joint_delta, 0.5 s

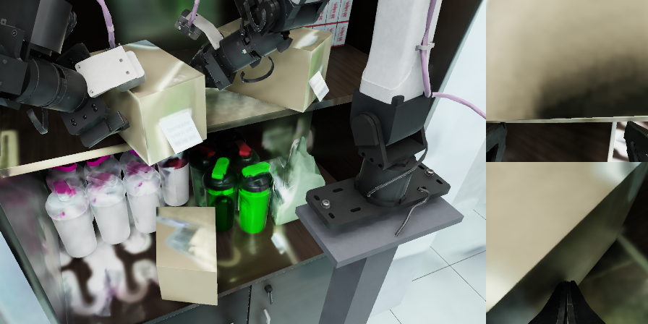R joints 11 96 36 14 -40 -30, 334 -138 516, 40 73 -56, 86 -51 -5, 0. L joints -48 99 39 23 -4 43, 297 -2 519, 59 -55 -59, -78 -21 -58, 85. Camera -287 29 830, 72 -33 -61, -40 -92 3

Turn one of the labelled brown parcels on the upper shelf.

R495482507461414530500 L490477532477521502499
